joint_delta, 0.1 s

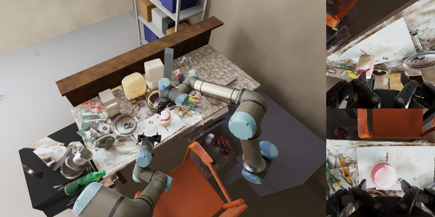R joints 108 -61 79 -109 -91 18, 606 -145 152, 0 0 -100, 0 100 0, 88. L joints 31 -66 123 -197 -74 -16, 516 35 154, 63 -47 -62, 58 81 -4, 88. Camera 33 256 1267, 45 -30 -84, -56 -83 0

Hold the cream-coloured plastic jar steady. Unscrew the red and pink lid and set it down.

R500502503495499501500 L491611418439485539500
